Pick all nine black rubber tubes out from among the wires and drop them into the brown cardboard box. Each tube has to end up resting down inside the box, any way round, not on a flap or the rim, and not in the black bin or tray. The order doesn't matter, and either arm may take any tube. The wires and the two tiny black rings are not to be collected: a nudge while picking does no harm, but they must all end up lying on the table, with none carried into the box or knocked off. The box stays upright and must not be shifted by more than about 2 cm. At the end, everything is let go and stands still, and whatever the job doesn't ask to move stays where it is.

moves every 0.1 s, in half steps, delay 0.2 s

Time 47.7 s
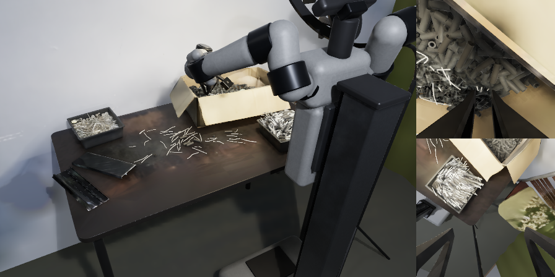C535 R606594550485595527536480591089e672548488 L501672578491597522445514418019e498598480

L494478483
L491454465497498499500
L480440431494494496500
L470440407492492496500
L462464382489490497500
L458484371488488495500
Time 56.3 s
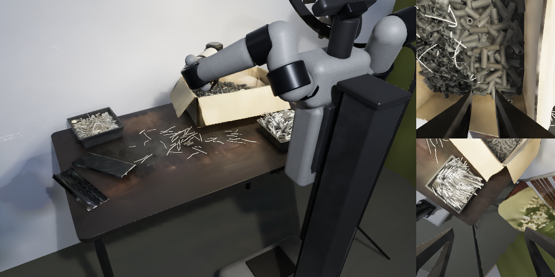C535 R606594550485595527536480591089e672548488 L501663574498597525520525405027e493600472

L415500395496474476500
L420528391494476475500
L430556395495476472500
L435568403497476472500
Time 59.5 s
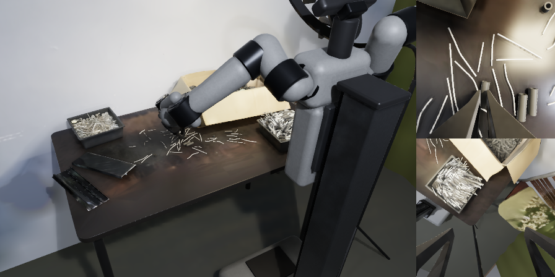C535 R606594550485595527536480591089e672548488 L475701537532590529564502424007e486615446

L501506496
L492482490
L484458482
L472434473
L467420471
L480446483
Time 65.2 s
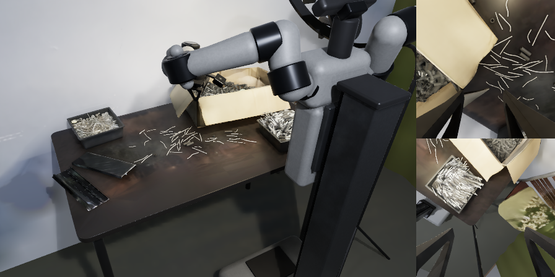C535 R606594550485595527536480591089e672548488 L490661543498599511464510407047e485587451

L470604434487524500500
L478610446489520499500
L488598470491512499500e501560510
L507582489495510497500e505560515
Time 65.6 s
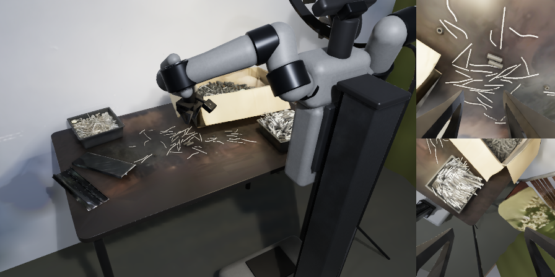C535 R606594550485595527536480591089e672548488 L483680527498600504446502416047e484591446

L509562501
L508550499
L505526503
L501506504
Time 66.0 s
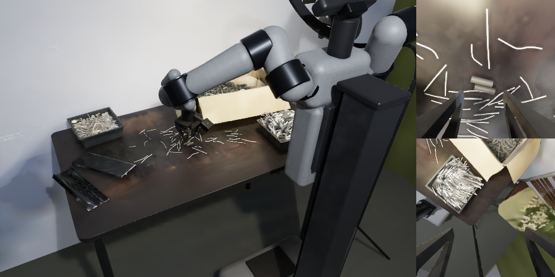C535 R606594550485595527536480591089e672548488 L483696523499600499442499419047e485601448

L499500504
hold
hold
hold
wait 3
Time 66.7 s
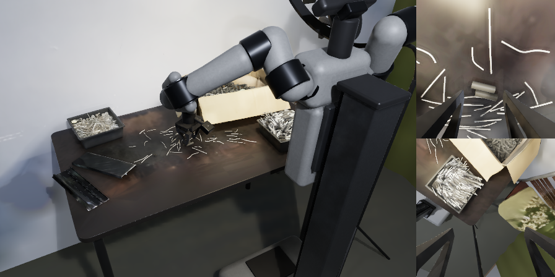C535 R606594550485595527536480591089e672548488 L483698524500600500442500419047e485603449

L500508500
L500518500
L502520499
L504518499
L503516497
L502512499
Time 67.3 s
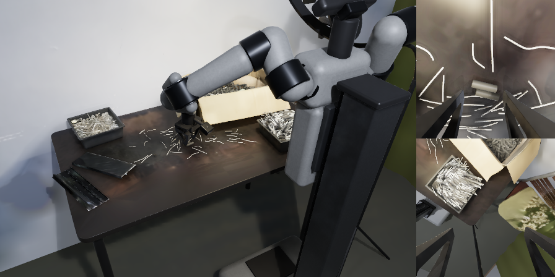C535 R606594550485595527536480591089e672548488 L482699525499600501442500419047e485604450

L502510499
L502508499
L501504497499500498481
L501502497499500498481
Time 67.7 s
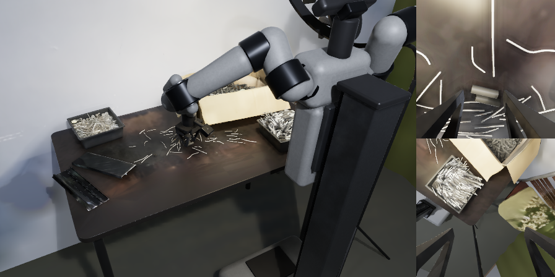C535 R606594550485595527536480591089e672548488 L482702525499600500442500419047e486605451

L501502497500500500490
L504502499
hold
hold
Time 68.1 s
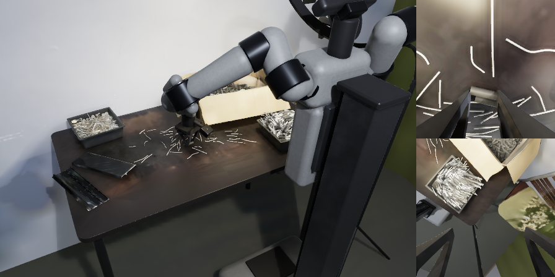C535 R606594550485595527536480591089e672548488 L482702525499600500442500419031e486605450

L501502497500500500507
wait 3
L500476500
L501452502
L498424501502492499500
L490400508505484503500
L492384521508478504500
L499382530508476504500
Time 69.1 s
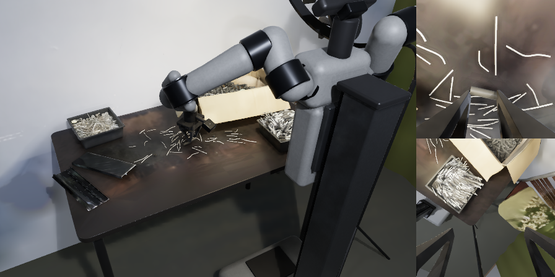C535 R606594550485595527536480591089e672548488 L485693525502600502444503417031e485600448

L511390547508476504500
L517398564509476501500
L525414582511474501500
L534424598511474501500
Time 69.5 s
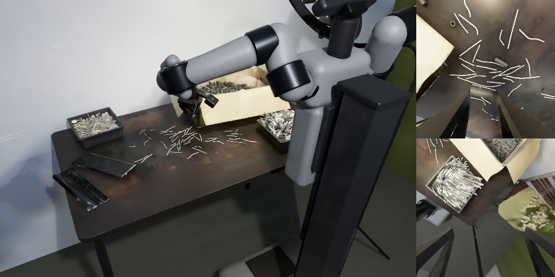C535 R606594550485595527536480591089e672548488 L485673531499600508458506410031e484590444

L546446609510476499500
L548464615510476499500
L543496612508476499500
L542518610508478499500
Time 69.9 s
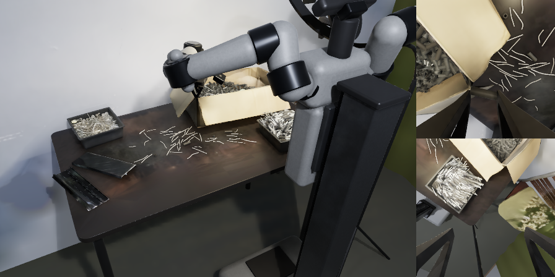C535 R606594550485595527536480591089e672548488 L491658553495599516478515404031e486591455

L538540591506482500500e541558579
L536556570506484498500
L524562543501488497500
L515556527501490497500
